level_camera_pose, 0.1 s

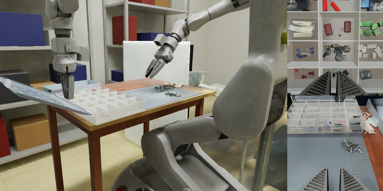R 30 170 1045, -53 70 -47, -66 0 75, 22. L -295 229 793, 0 100 0, 68 0 -73, 11. Camera 260, 0 26 97, 100 -1 0
R508542511447570453434500575022 L426557448500600500568500427011

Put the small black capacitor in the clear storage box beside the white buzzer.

R508542511447570453434500575024 L426557448500600500568500427018
